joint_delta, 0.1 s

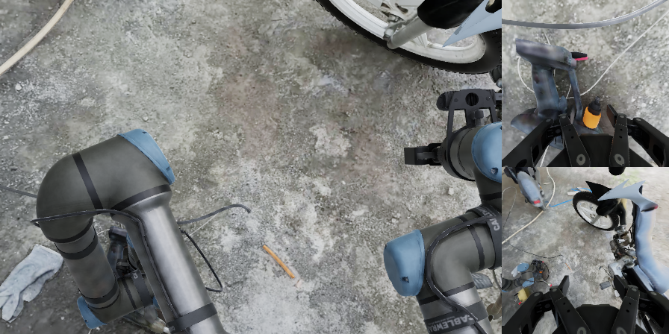R joints -73 -54 -112 -78 83 14, 370 -282 802, 47 -1 -88, 1 -100 2, 87. L joints -67 -163 -119 14 95 32, 438 287 34, 1 7 -100, -15 -99 -8, 67. Camera -230 60 1984, 45 -2 -90, -4 -100 0

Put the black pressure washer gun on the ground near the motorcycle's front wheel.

L501481514505500501501
